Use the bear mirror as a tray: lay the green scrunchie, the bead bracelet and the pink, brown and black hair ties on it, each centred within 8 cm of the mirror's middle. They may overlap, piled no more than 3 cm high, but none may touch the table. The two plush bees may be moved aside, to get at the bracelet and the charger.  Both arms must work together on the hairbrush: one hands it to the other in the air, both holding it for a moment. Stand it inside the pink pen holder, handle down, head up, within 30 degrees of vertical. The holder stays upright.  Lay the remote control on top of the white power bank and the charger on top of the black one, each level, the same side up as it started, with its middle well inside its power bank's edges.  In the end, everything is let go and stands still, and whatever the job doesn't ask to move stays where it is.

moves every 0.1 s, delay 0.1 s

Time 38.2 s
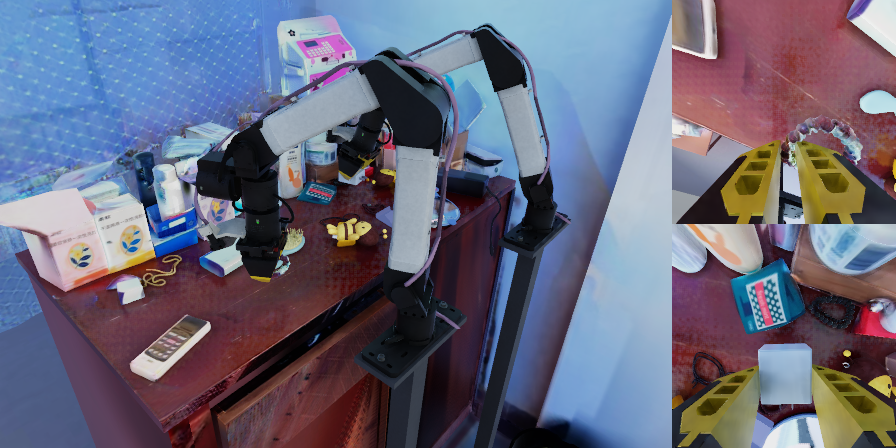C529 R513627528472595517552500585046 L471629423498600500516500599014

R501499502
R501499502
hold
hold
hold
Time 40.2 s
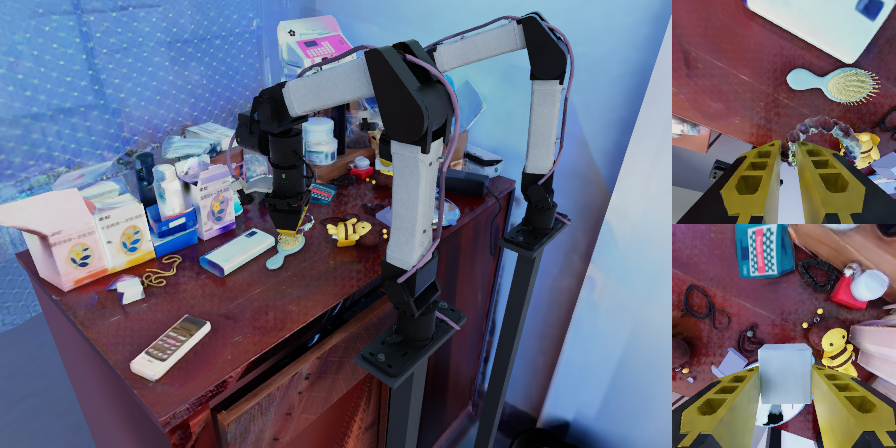C529 R536617528474596511531498595046 L482620447500600500522500598014

R536497494497486500490 L517493528500496500490
R545500493496484499490 L520492535500497500490
R536499495497488500490 L516493528
R534499491497486501490 L516494526500496500490
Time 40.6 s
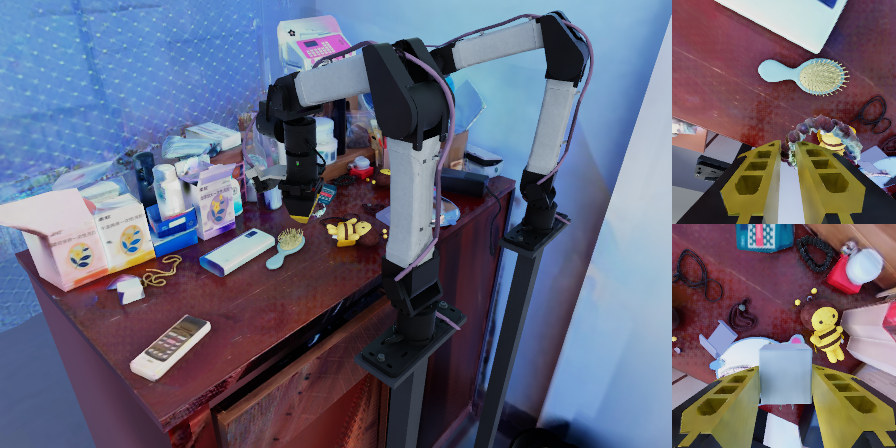C529 R547615529474596508521498598046 L488618457501600500523500597014

R536501487496484502490 L519495526499496500490
R543503484496483502490 L523494532500497501490
R534502486496487502490 L519496526
R532503486496486503490 L519496524500496501490
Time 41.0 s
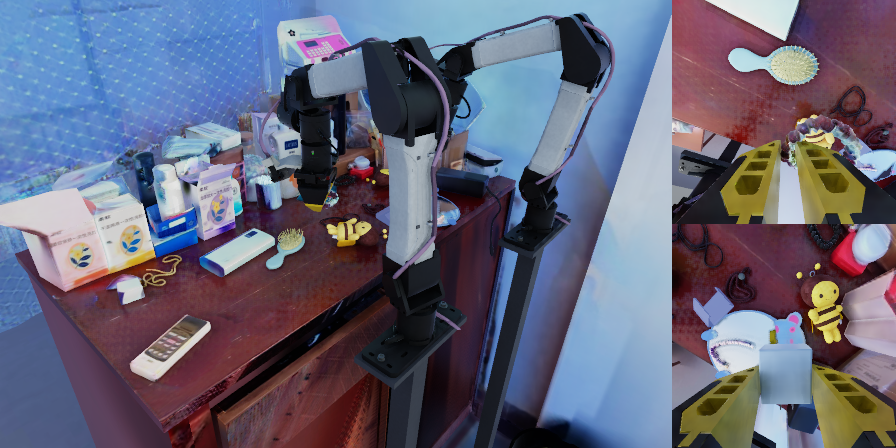C529 R559615529473596504510498599046 L495617467501600500524500597014

R533506487496485503490 L520497526499496500490
R542509487496484503490 L524497532500497501490
R532506487497487503490 L520498525
R526506494496488503490 L521499522500497501490
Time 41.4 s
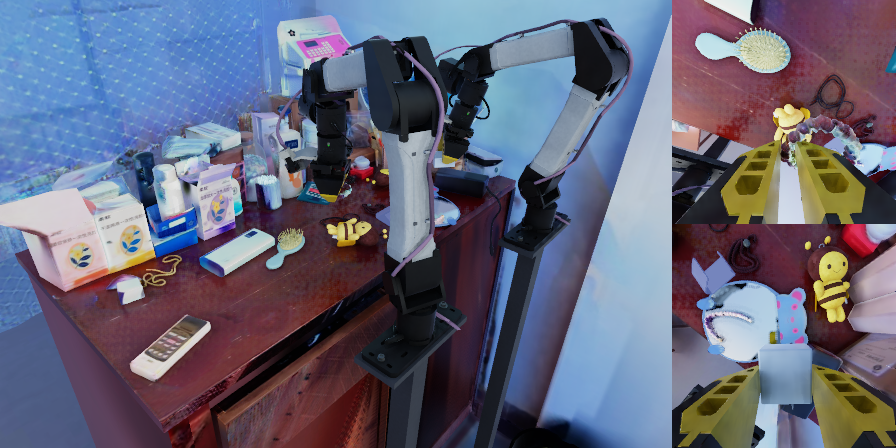C529 R571616529471596501500499600046 L502617476501600500524500597014

R525508503496490503490 L522499524500497501490
R530511510495492503490 L526501530
R523511504495493502490 L522501524
R516511499495493503490 L522502522
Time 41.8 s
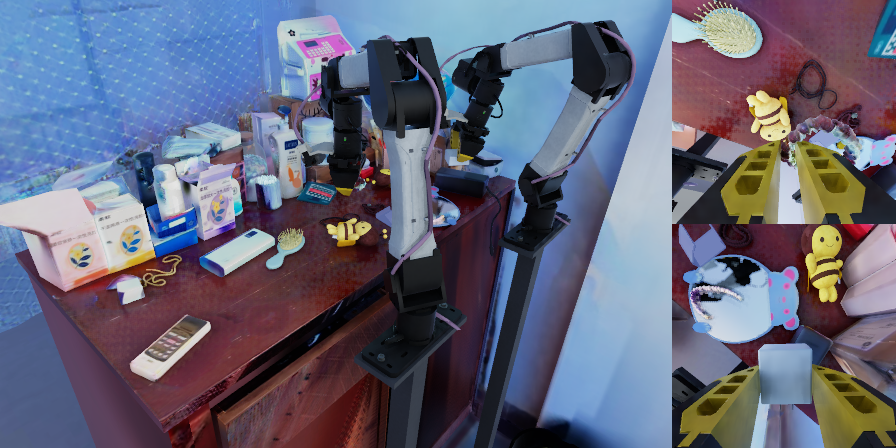C529 R580617534470595502496497600046 L510617484501600500525500597014

R513510497495493503490 L524503522499497501490
R516511500494495504490 L528504527
R513510498494497503490 L523504521
R505512493494496504490 L524505518
